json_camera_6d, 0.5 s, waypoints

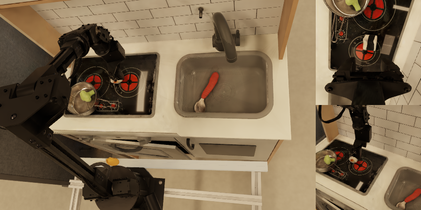R -101 -99 742, 27 31 91, -10 -93 35, 49. Camera 767, -27 -31 -91
{"arm": {"position": [-0.101, -0.099, 0.742], "rotation": [-0.959, 0.181, 0.218, -0.096, -0.932, 0.349], "gripper": 0.049}}

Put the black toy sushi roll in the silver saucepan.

{"arm": {"position": [-0.129, -0.087, 0.768], "rotation": [-0.963, 0.102, 0.251, -0.008, -0.937, 0.350], "gripper": 0.051}}
